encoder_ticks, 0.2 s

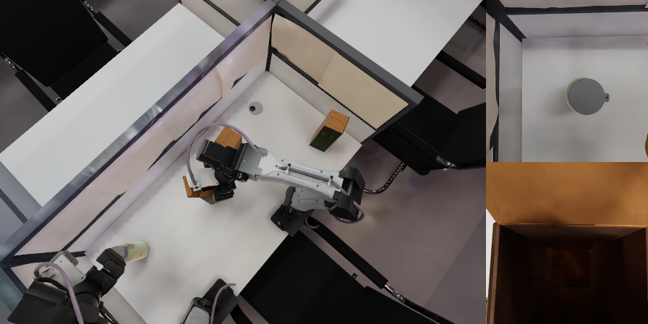R joints 23 72 64 -59 -17 -34, 241 -76 190, 23 42 -88, 87 -49 -1, 66. L joints 13 77 98 -83 6 12, 278 281 317, 48 2 -88, 1 -100 -1, 94. Camera 75 -30 1009, 17 -19 -97, -74 -67 0
2306,2871,2779,1376,1854,1661,66,2198,2922,3161,1107,2112,2179,94

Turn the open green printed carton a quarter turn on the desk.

2287,2951,2862,1323,1763,1467,63,2198,2922,3161,1107,2112,2179,94
